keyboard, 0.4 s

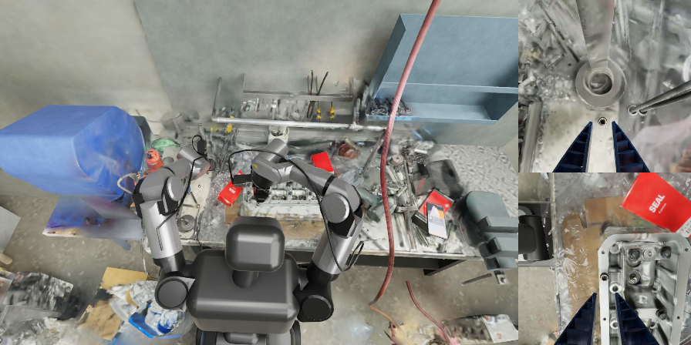R 8 999 517, -12 99 1, 1 -1 100, 20. L -253 1149 752, -4 86 50, 100 0 7, 20. Camera 1207, 0 85 53, 100 -1 0

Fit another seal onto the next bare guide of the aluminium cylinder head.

R> d1 f13 w1
